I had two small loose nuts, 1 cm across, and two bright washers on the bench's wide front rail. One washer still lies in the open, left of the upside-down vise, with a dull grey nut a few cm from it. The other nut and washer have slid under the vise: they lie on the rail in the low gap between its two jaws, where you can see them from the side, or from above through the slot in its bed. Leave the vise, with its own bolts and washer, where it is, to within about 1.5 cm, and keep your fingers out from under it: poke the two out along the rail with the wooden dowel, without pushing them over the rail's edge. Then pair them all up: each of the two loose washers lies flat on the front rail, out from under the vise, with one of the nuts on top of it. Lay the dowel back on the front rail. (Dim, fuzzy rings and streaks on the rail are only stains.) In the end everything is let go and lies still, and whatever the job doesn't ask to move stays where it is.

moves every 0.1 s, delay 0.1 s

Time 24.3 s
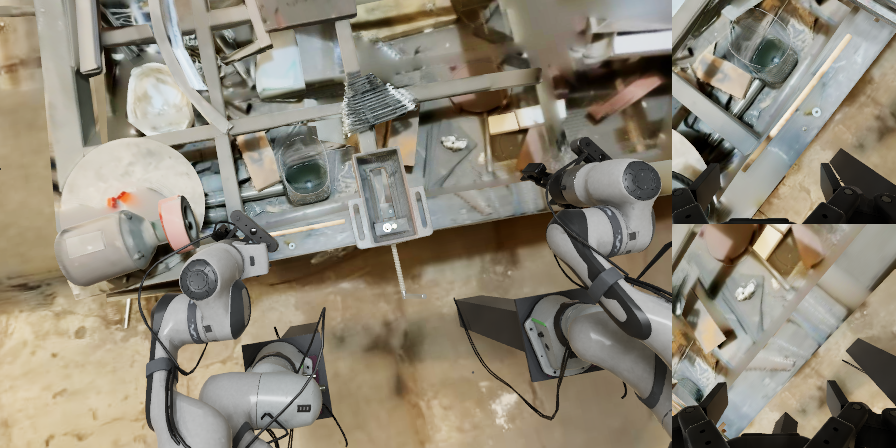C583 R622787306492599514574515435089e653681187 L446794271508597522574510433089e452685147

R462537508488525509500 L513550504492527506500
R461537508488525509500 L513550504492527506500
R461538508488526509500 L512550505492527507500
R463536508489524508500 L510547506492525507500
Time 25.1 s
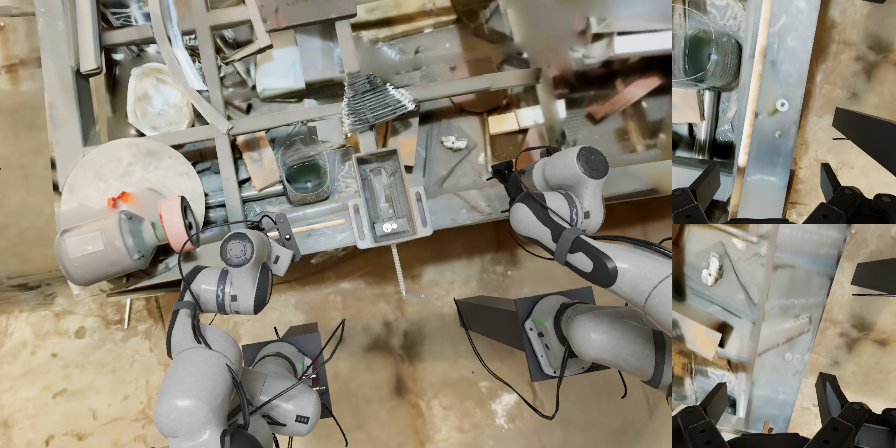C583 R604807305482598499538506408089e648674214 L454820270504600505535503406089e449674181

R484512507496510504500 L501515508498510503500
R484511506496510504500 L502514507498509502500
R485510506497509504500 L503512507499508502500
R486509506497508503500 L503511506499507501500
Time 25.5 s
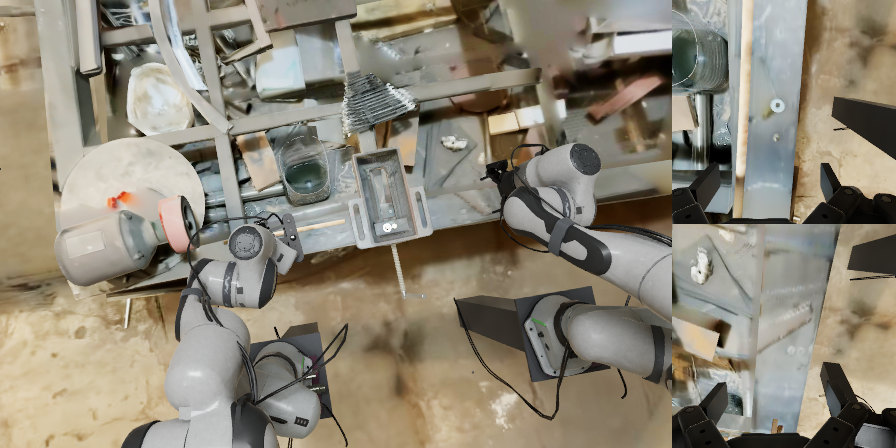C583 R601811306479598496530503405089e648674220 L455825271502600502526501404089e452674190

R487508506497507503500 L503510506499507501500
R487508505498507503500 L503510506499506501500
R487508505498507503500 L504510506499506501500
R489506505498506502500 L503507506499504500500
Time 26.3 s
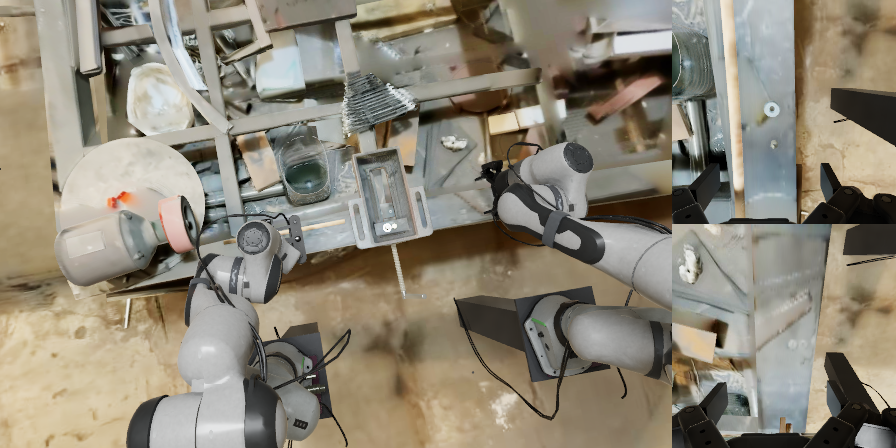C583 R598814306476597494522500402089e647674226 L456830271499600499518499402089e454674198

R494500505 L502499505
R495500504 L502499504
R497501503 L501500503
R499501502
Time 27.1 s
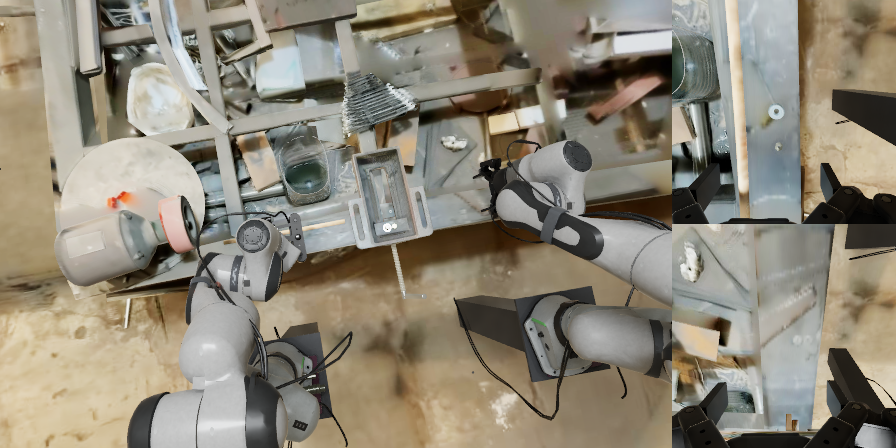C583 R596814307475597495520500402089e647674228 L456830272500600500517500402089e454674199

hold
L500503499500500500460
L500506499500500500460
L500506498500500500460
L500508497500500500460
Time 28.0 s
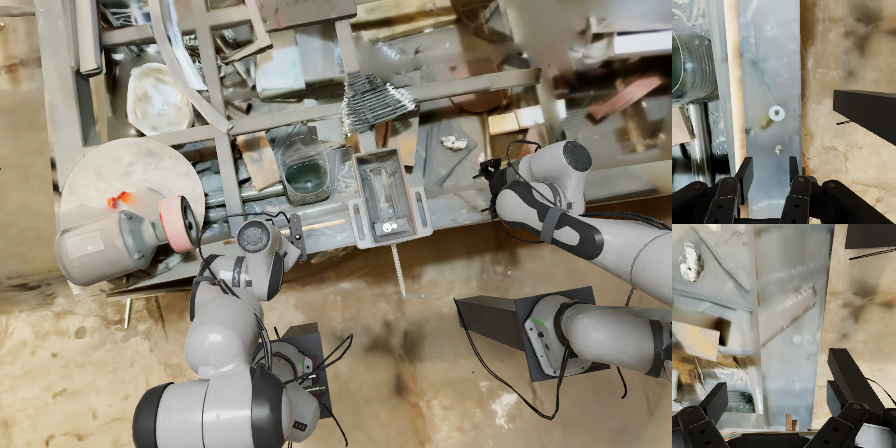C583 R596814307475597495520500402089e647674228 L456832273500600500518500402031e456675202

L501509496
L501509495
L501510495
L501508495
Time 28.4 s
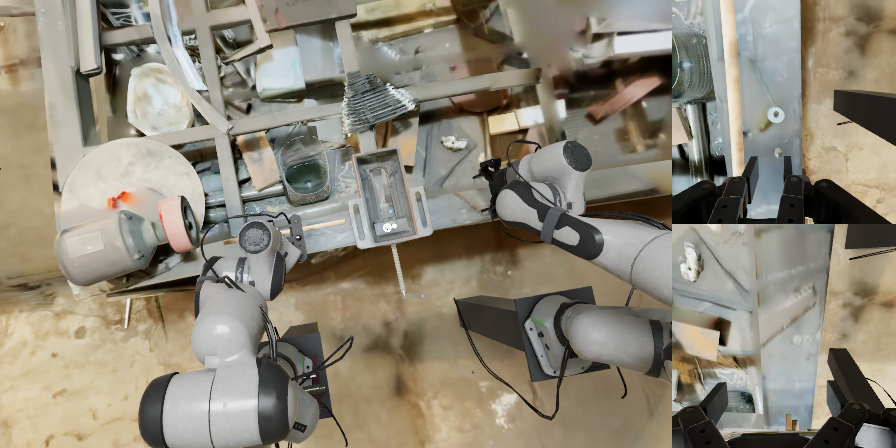C583 R596814307475597495520500402089e647674228 L456835273500600500518500402026e458675206

L501509495
L501510495
L501509496
L501509496
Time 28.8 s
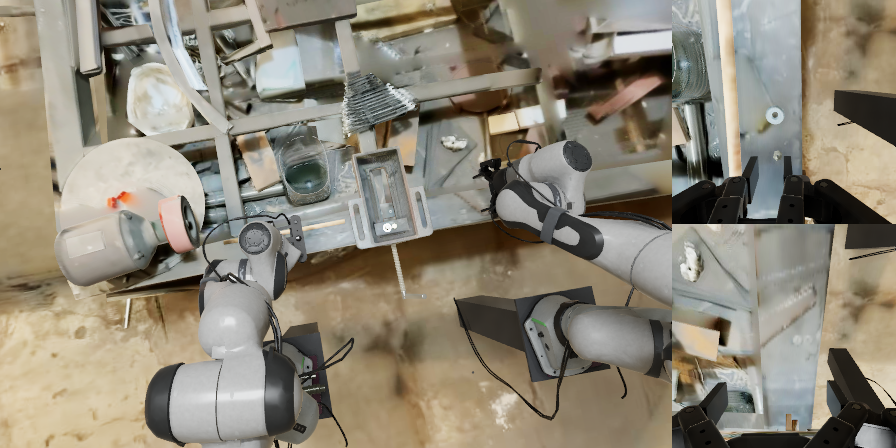C583 R596814307475597495520500402089e647674228 L456837272500600500518500402026e459676209

L502510496
L503508496
L504509497
L504510498
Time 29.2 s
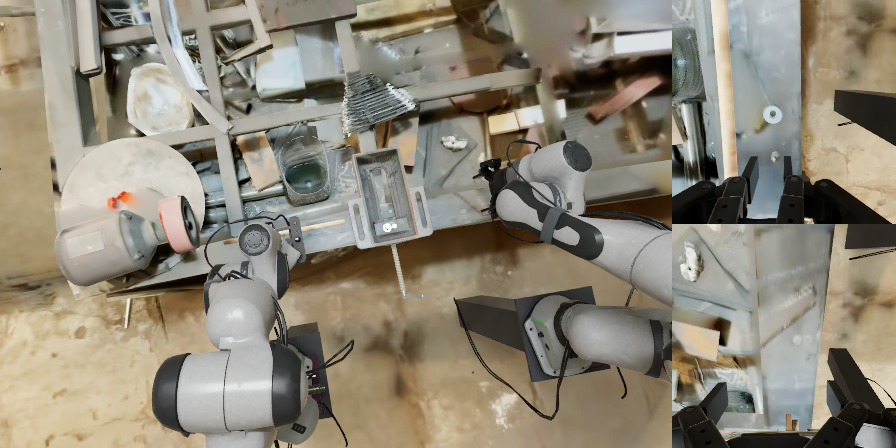C583 R596814307475597495520500402089e647674227 L455839272500600500518500402026e461677212

L504509498
L502508499
L501508499
L500505500
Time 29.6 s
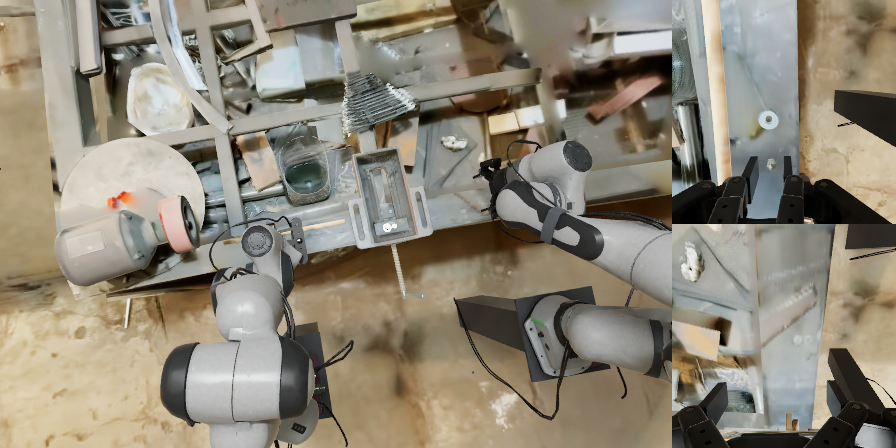C583 R596814307475597495520500402089e647674227 L456841271500600500518500402026e464678214

L500503500
hold
hold
hold
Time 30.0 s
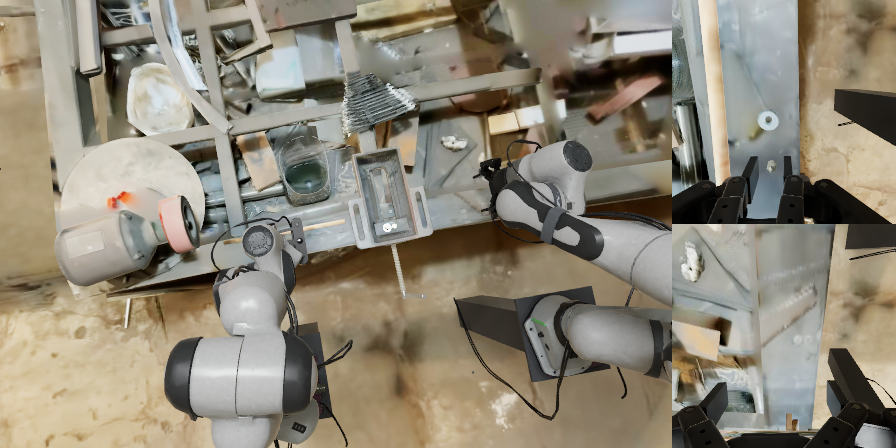C583 R596814307475597495520500402089e647674227 L456842271500600500518500402026e464678216

hold
L500501499
L500502499
L500502500
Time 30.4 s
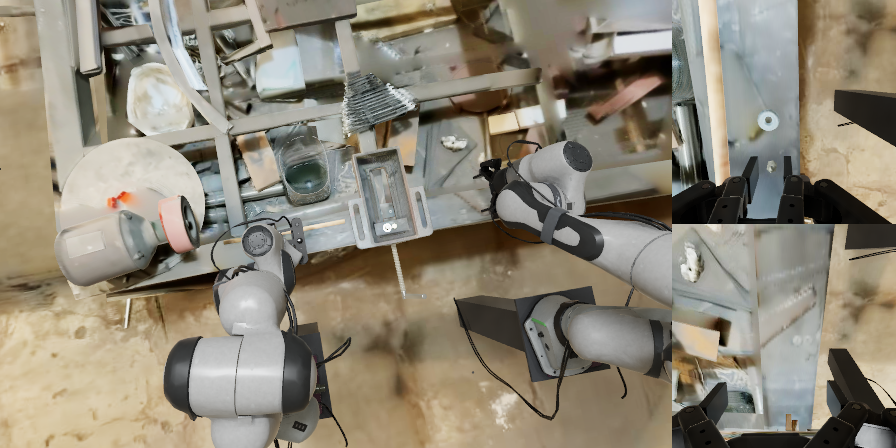C583 R596814307475597495520500402089e647674227 L456843271500600500518500402026e464678216

L500502500
L500503500
L500503500
L500503500
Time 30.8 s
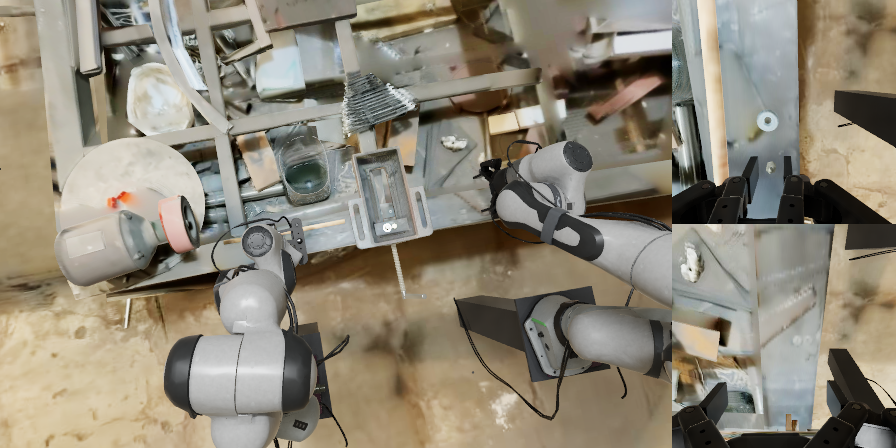C583 R596814307475597495520500402089e647674227 L456843271500600500518500402026e464679217

L500503500
L500503500
L500503500
L500500500
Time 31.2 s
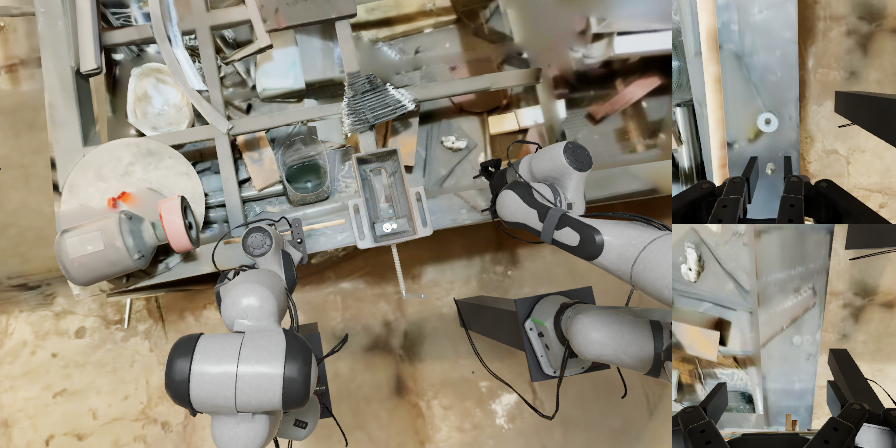C583 R596814307475597495520500402089e647674227 L456843271501600500518500402026e464679217

hold
hold
hold
R493503501498500507488 L500498500
R486507503497499515488 L500497500
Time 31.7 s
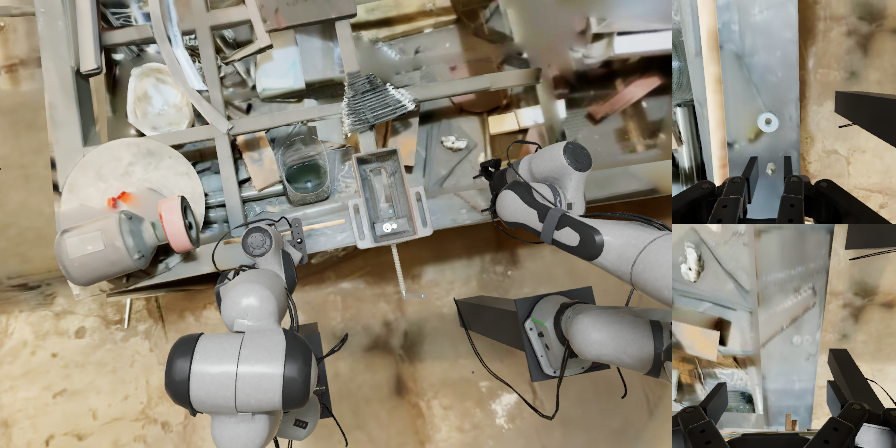C583 R596814307474597495520500402088e647674227 L456843271501600500518500402027e464679217

R480511504495499522477 L501497500
R478515506494499525487 L502497499
R476518508492499526475 L503497499
R473518510492499527484 L503498498
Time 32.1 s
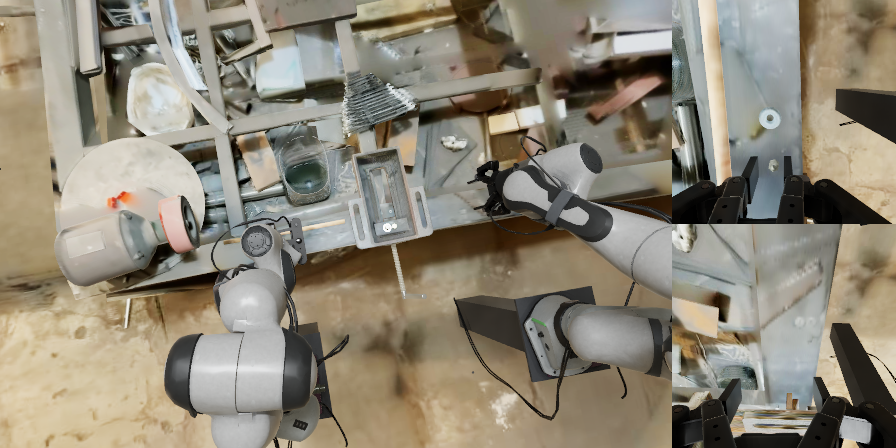C583 R592816306457590493520502402066e647674232 L456843272500600501517501401027e464679217

R471517513492499527475 L503498498500499499474
R471517515492499528481 L503498498500499499474
R472517516492500528477 L503498498500499499476
R473518517493500529487 L503498498500499499486
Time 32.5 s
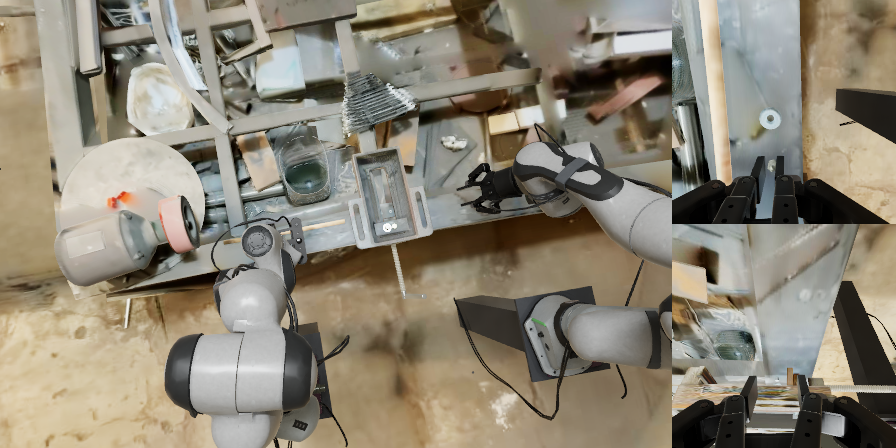C583 R585819307436576487521501402040e648677244 L456843272500600501517501401011e464679217

R480515516494501521488 L505489498499500499492
R487512514496501514500 L507481499499500500492
R492508512497501508500 L515482501499500500492
R494503509498501505500 L521485503
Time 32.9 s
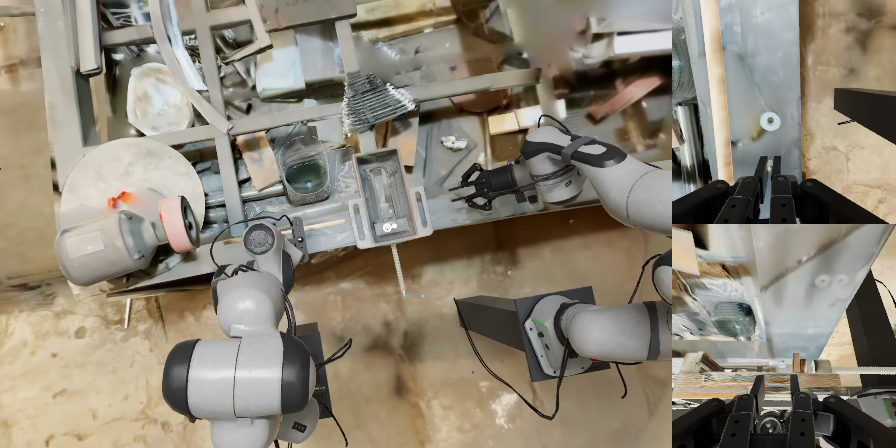C583 R580822308423562484521501402027e650682257 L457841272499600499517500401008e464678215

R495501508499501503500 L524491502
R497501507499501503500 L522496501
R498502506 L517501501
R499503504 L513503501
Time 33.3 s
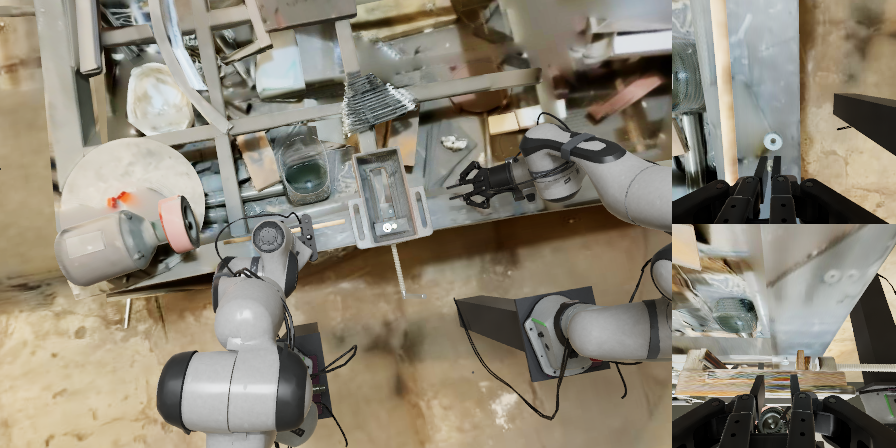C583 R579822310422560484521501402027e651683259 L463838273500600500518500402008e463677211

R501503502 L511505502
R501502501 L510506503
L507509503
L504512503
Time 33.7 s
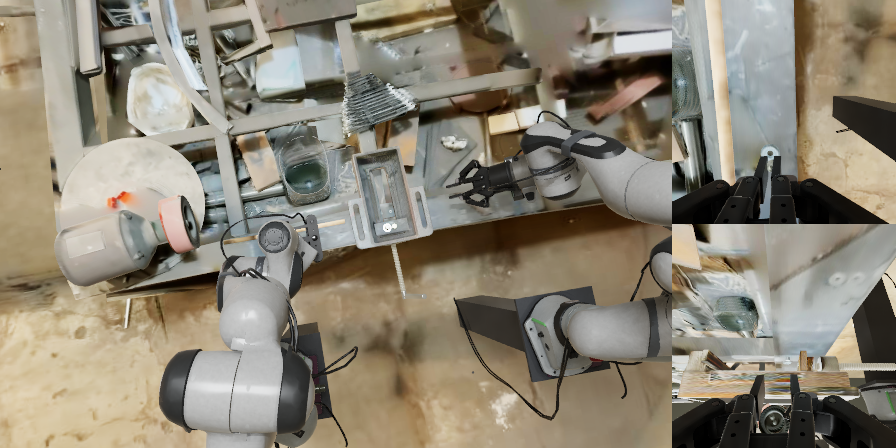C583 R579823311421559484520500402027e651684261 L466838273500600500518500402008e464677211

L501513504
L499512505
L497509506
L495507507
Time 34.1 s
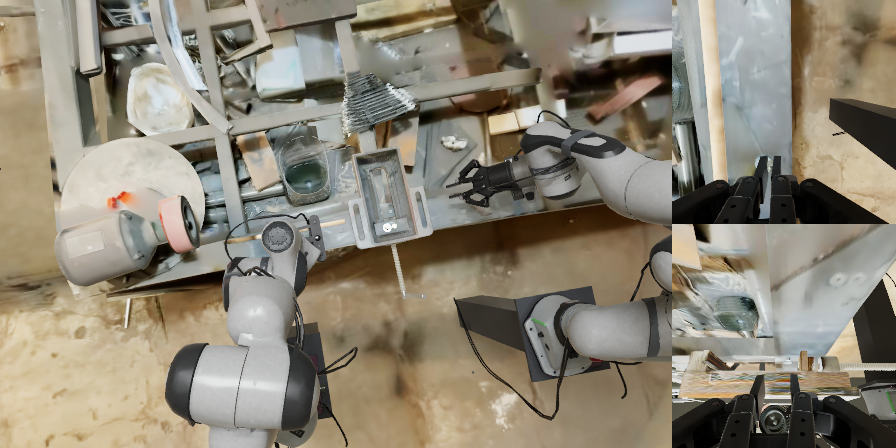C583 R579823311421559484520500402027e651684261 L468840272501600498519498402008e466677213

L495506507
L495506507
L496506505
L497505503
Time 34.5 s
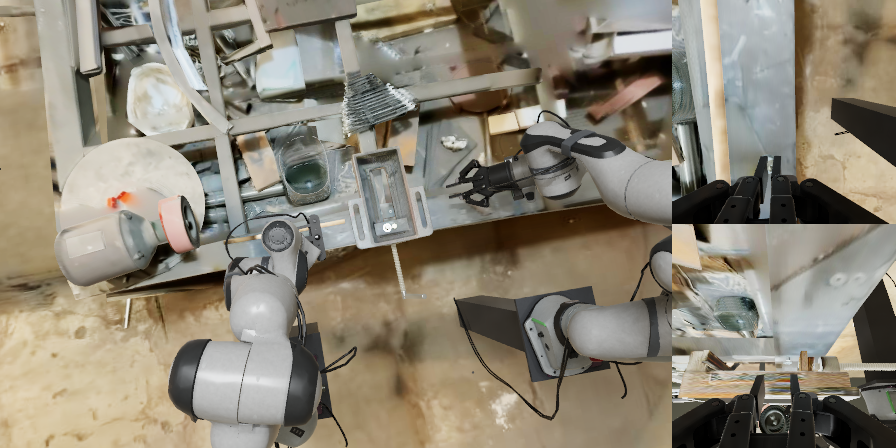C583 R579823311421559484520500402027e651684261 L468841273500600499518499402008e466678214

L498503502
hold
hold
R500499498 L500498500
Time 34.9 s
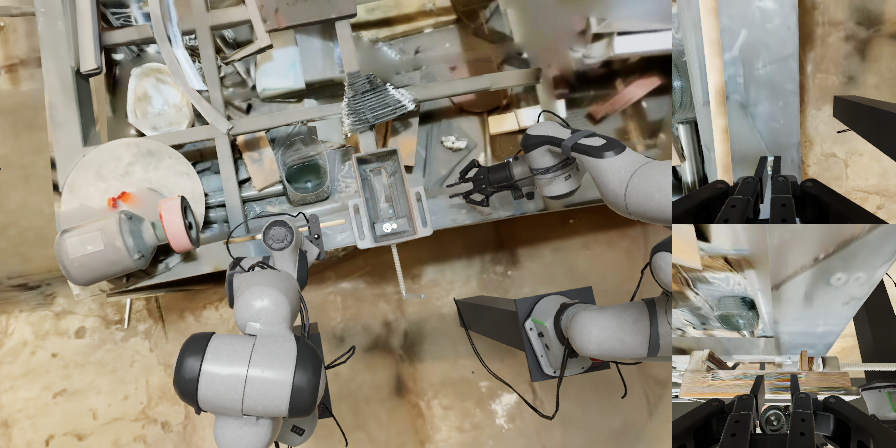C583 R579823311421559484520500402027e651684261 L467842274499600499517499402008e467679216

R500500498 L501498499
R500500498 L501498499
R501501498 L501498499
R501501498 L501498499
L501498499
L501498499
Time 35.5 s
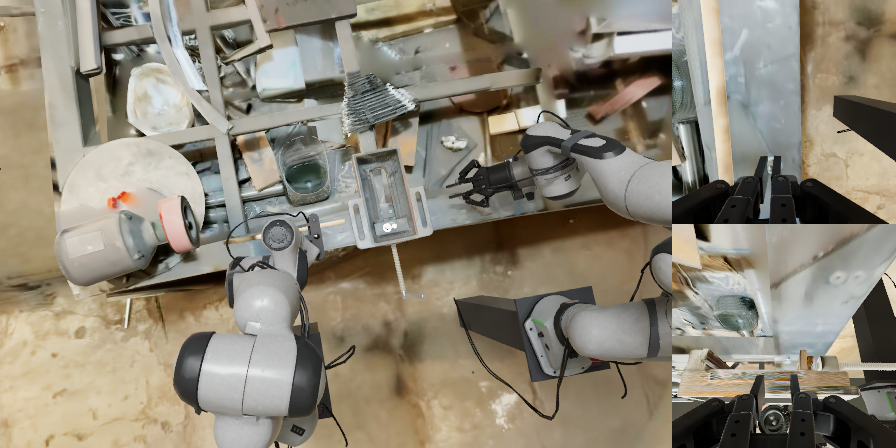C583 R579823311421559484521500402027e651684261 L467842274499600499517499402008e467679216

L501498499
L501498499
L501498499
L501498499
L500499498
L500499498
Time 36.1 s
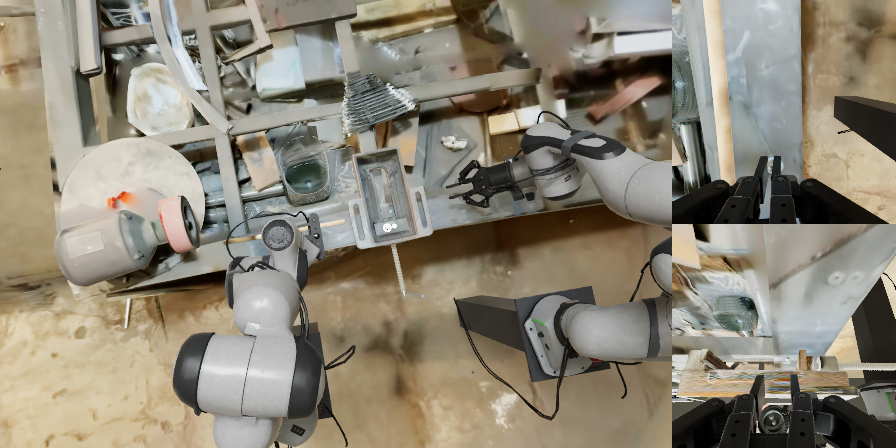C583 R579823310421559484521500402027e651684261 L467842274500600500517500402008e467679216

L500500497
L500500497
L500500498
hold
hold
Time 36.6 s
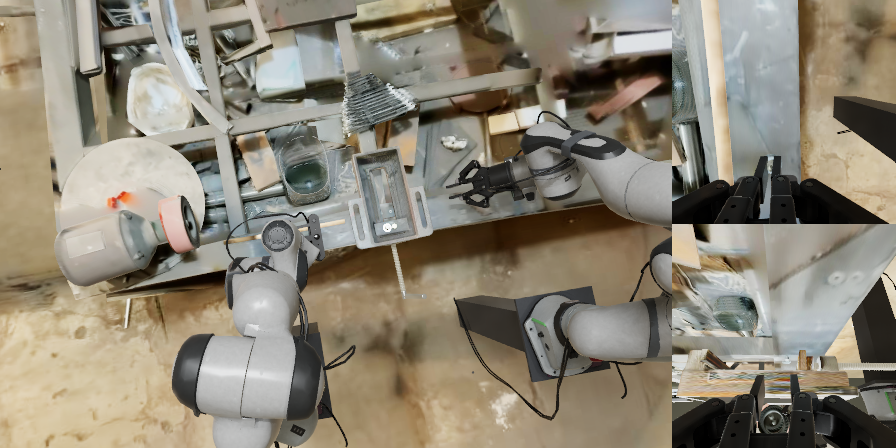C583 R579823310421559484521500402027e651684261 L467842274500600500517500402008e467678215

hold
L500500500500500500518
L500500500500500500518
L500500500500500500518
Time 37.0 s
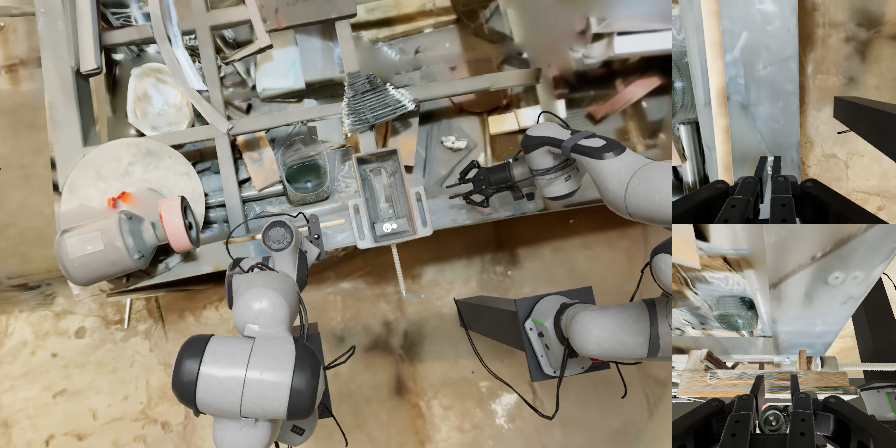C583 R579823310421559484521500402027e651684261 L467842274500600500517500402013e467678215

L500500500500500500509
hold
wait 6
L494482500
L488463500
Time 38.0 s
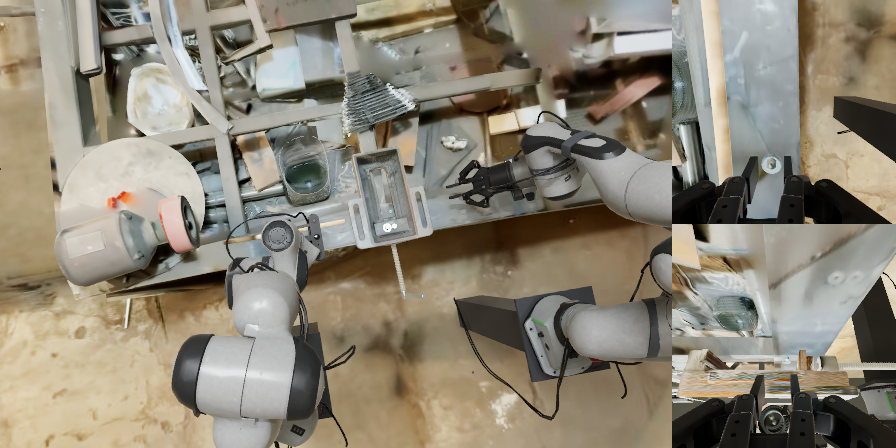C583 R579823310421559484520500402027e651684261 L467841274500600500517500401027e466678214

L475464501500499498505
L466471502501499496505
L460484500501499495500
L467494498501501497500
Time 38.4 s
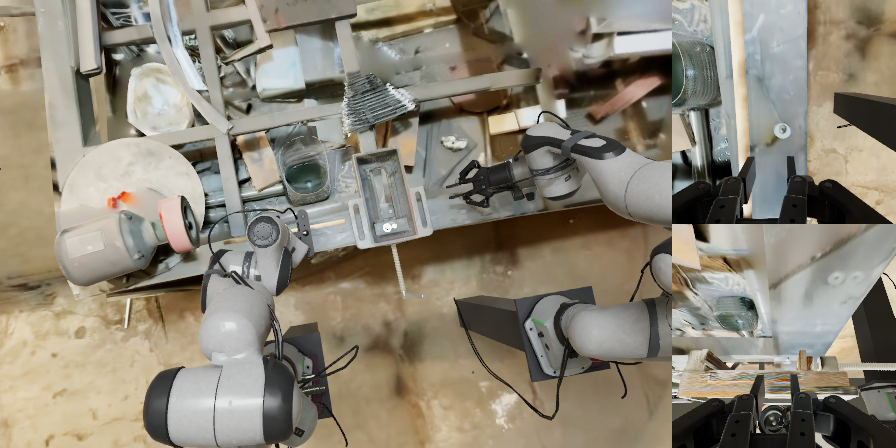C583 R579823311421559484520500402027e651684261 L459833275501600500518500402032e458675206

L464500500
L462501503500501498500
L456502505500500497500
L461502507
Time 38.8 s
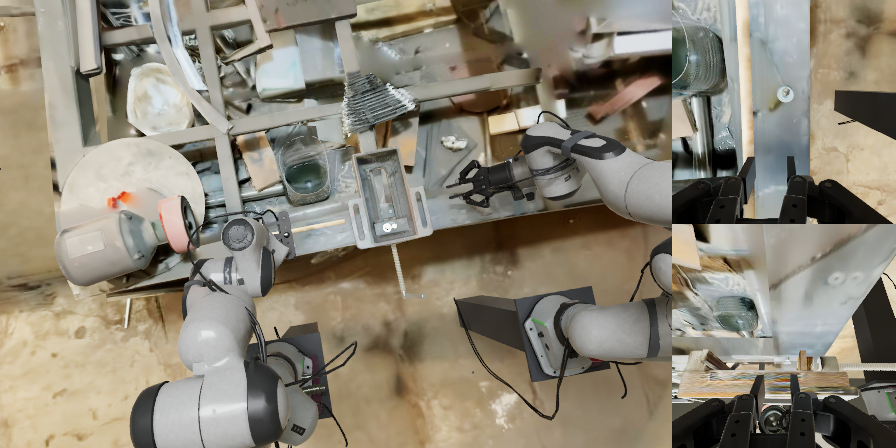C583 R579823311421559484520500402027e651684261 L449832274503600500519500402032e455675203

L457503508500501499507
L457504510500501500507
L456505510499501500506
L458506509
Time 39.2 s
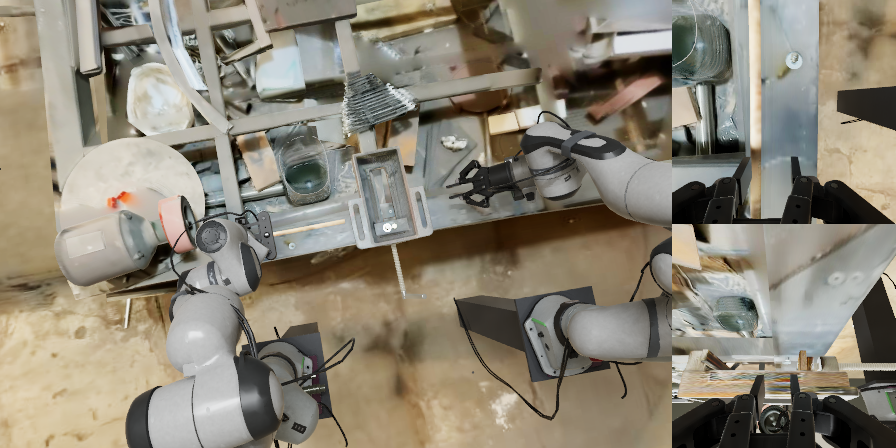C583 R579823311421559484520500402027e651684261 L439832274507600502520501402039e453675204

L465506509
L470508508
L475510506
L477511505
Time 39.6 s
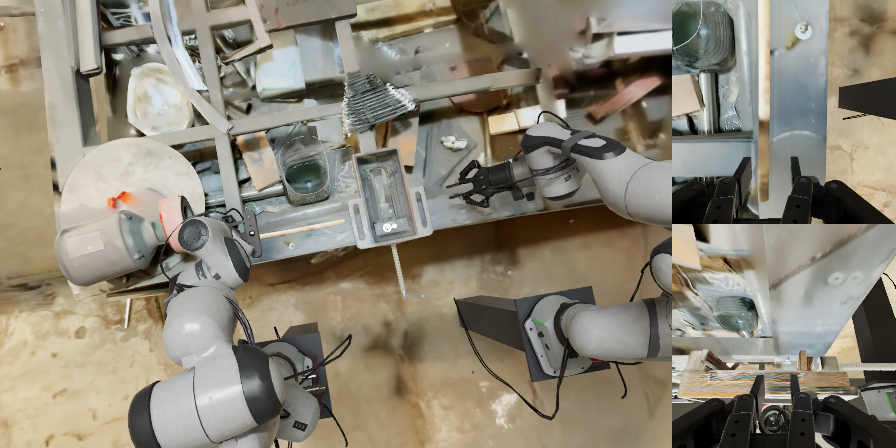C583 R579823311421559484520500402027e651684261 L431832275508600502520500402039e454676207

L479512505
L481511505
L482511506
L483511506
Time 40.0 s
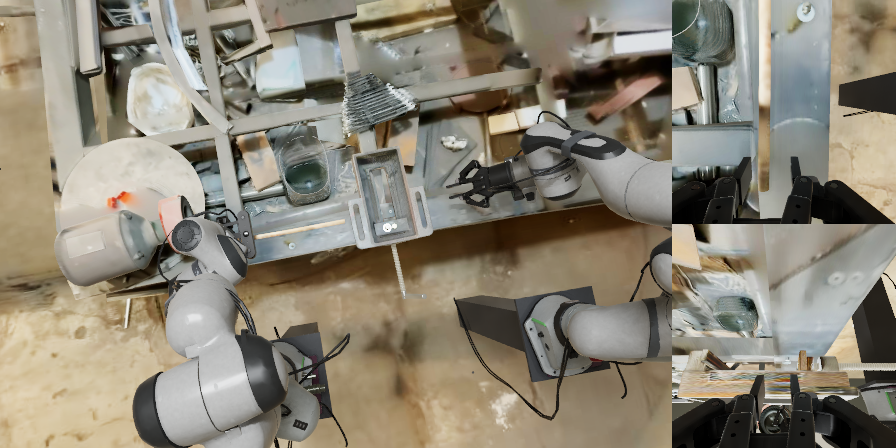C583 R579823311421559484520500402027e651684261 L427834275508600502520500402039e455677211

L484510506500501501500
L487509506
L489508506
L491507506
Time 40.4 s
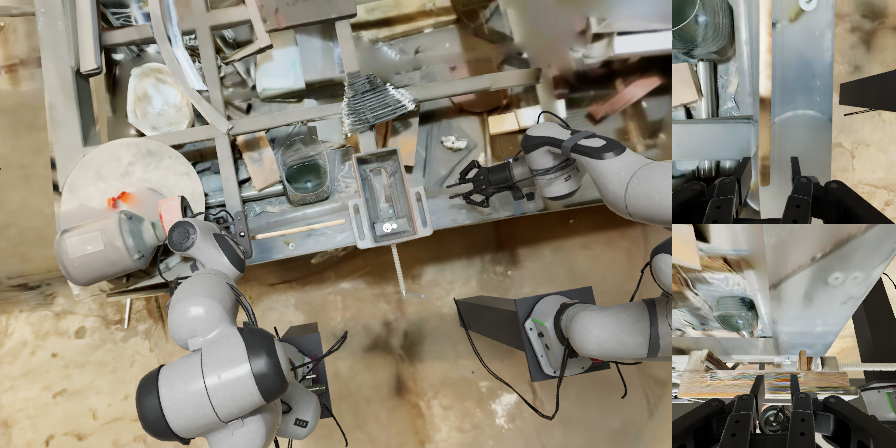C583 R579823311421559484520500402027e651684261 L425835275508600502520500402039e455677213

L492506506
L492506506
L492505506
L492505505
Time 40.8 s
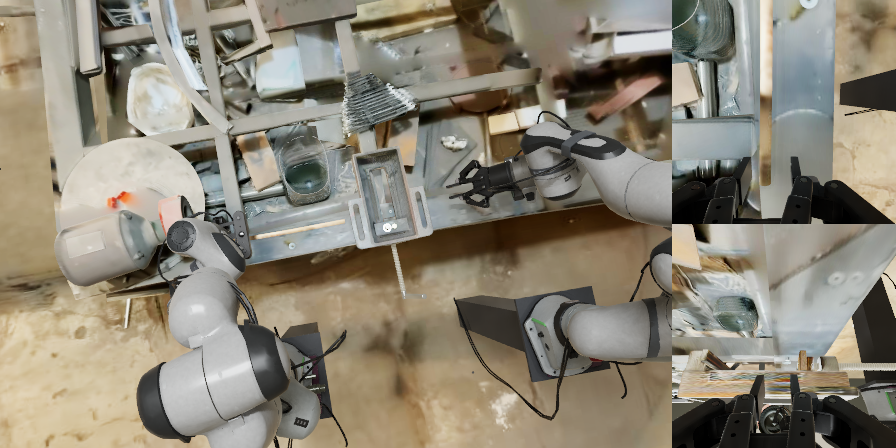C583 R579823311421559484520500402027e651684261 L424836275508600502520500402039e455678214

L494504504
L497503502
L499501501
hold
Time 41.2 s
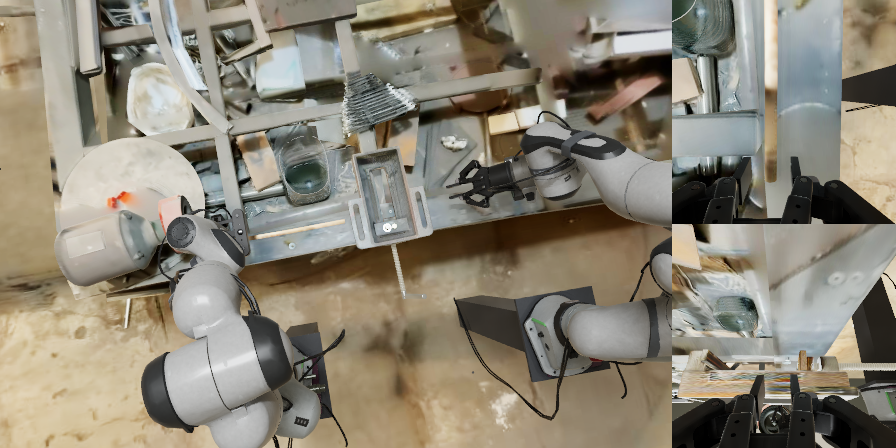C583 R579823311421559484520500402027e651684261 L423837276507600501519500402039e456679217

hold
L500498500
L501498500
L501498500
L501498500
L501498500
L501498500
L501498500
L501498500
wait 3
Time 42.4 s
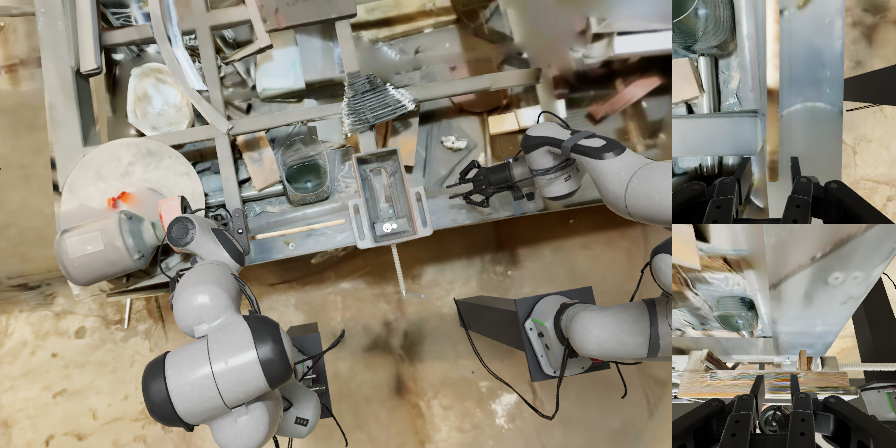C583 R579823311421559484520500402027e651684261 L423837277507600501519500402039e456679217

L500500498
L500501497
L500500498
hold
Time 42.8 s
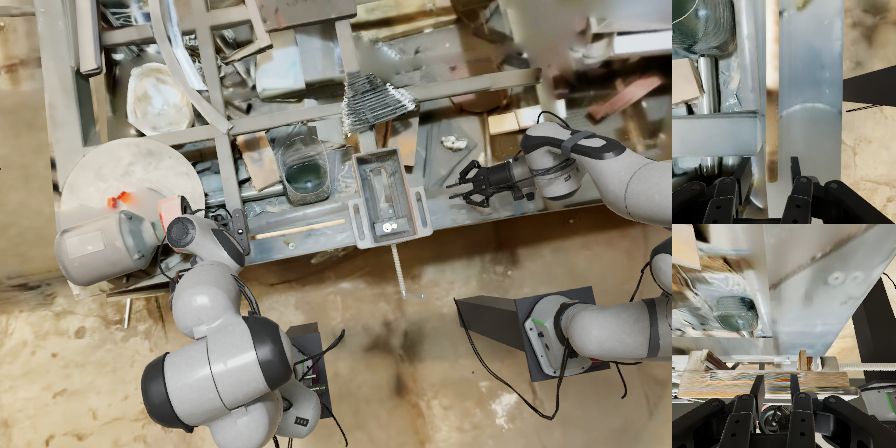C583 R579823311421559484520500402027e651684261 L423837276507600501519500402039e456679217

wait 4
L499506500
L499511501
L498515501499501500495
L498519502499501501495
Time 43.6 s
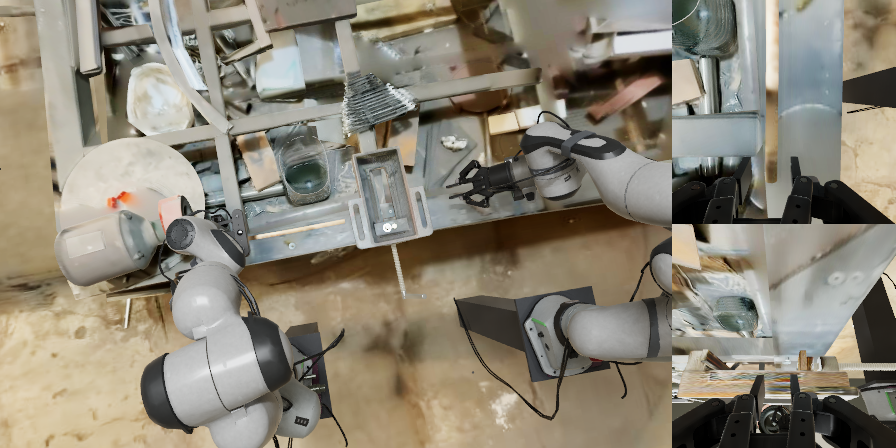C583 R579823311421559484520500402027e651684261 L423837276508600503519501402038e456679217

L497519502498501502494
L497518503
L497515505
L497512505
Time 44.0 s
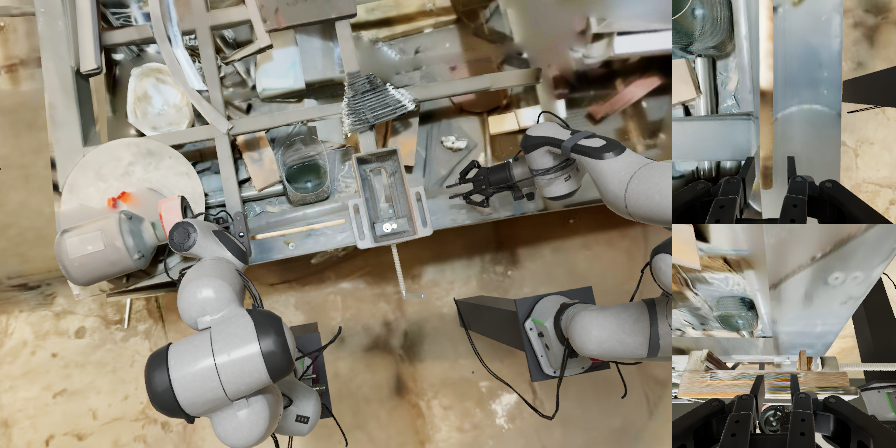C583 R579823311421559484520500402027e651684261 L423840275508600502519501402032e457680220

L497510505
L497508505
L497508505499500500468
L498507505499500500468
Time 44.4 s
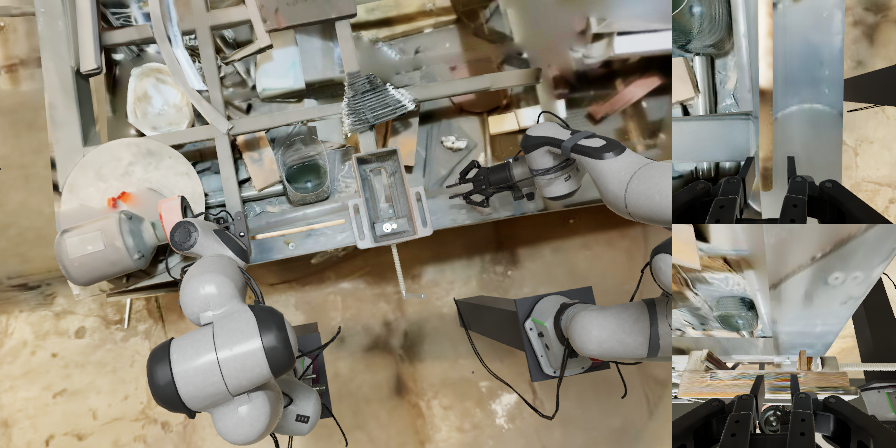C583 R579823311421559484520500402027e651684261 L423841276507600502519501402031e457681222

L498507504499500500470
L499506503499501500481
L500504501499501500488
L500504499498500500488
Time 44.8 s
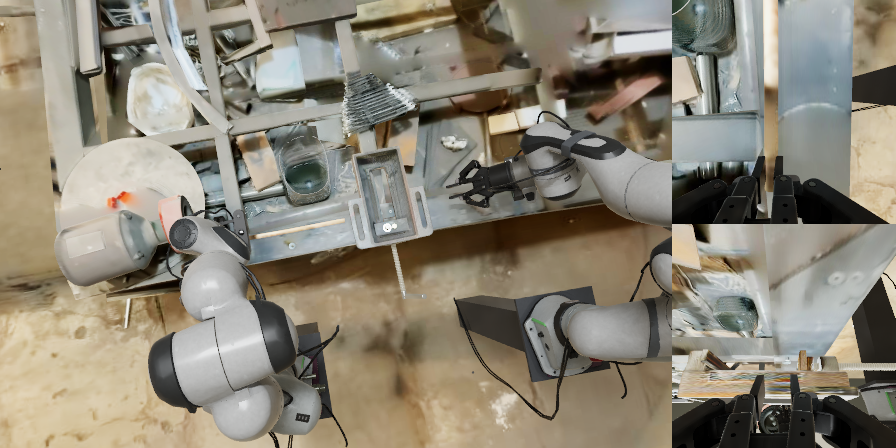C583 R579823311421559484520500402027e651684261 L422842277507600503518501402012e457682223

L500504497498500500488
L501504497
L501504497
L501504497
L501504497
L501504496
L501504496
L501495496
L501486496
L508478495497497504490
L516470494497493506490
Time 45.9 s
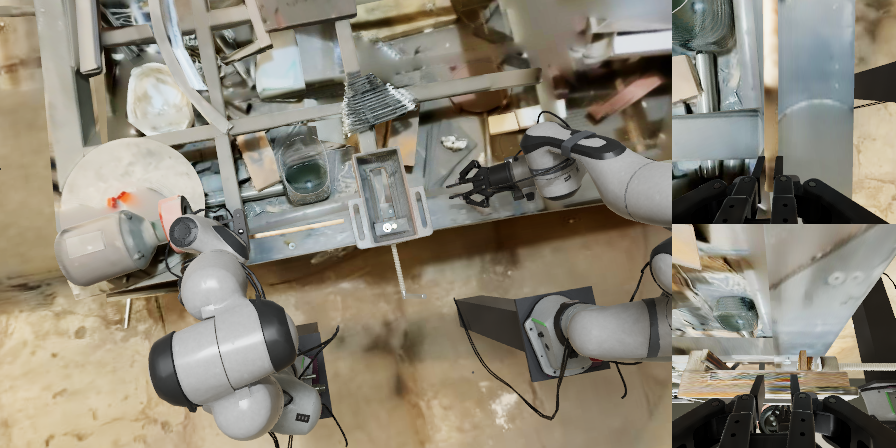C583 R579823311421559484520500402027e651684261 L421841278505600501517500402012e457681223

L522472494499493504490
L524479492501495500490
L520487489502496497490
L515492489501497497490
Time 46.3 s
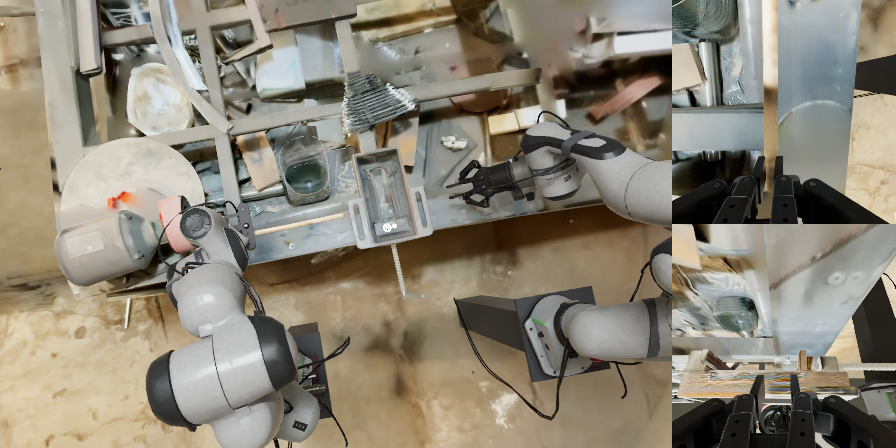C583 R579823311421559484520500402027e651684261 L422836279498600499521500402012e458679217

L512493491501498497490
L512493493501499497490
L511493495501499497490
L509493498
